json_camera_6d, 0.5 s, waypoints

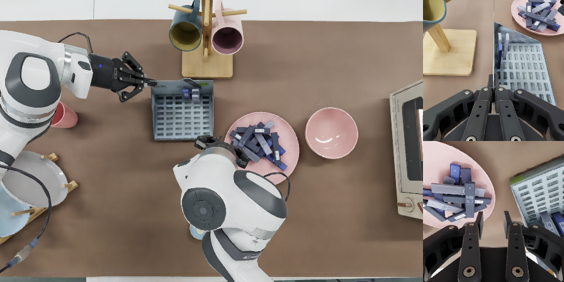R 36 4 739, 15 -27 95, -91 -41 2, 32. L -161 -156 745, 77 6 63, 2 99 -12, 3. Camera 854, 0 -12 -99
{"right": {"position": [0.036, 0.004, 0.739], "rotation": [-0.387, 0.869, 0.307, -0.910, -0.413, 0.022], "gripper": 0.032}, "left": {"position": [-0.161, -0.156, 0.745], "rotation": [0.635, -0.105, -0.765, 0.019, 0.993, -0.120], "gripper": 0.003}}

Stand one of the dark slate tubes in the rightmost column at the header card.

{"right": {"position": [0.067, 0.031, 0.778], "rotation": [-0.501, 0.852, 0.148, -0.836, -0.522, 0.171], "gripper": 0.031}, "left": {"position": [-0.164, -0.155, 0.751], "rotation": [0.643, -0.105, -0.758, 0.013, 0.992, -0.127], "gripper": 0.000}}
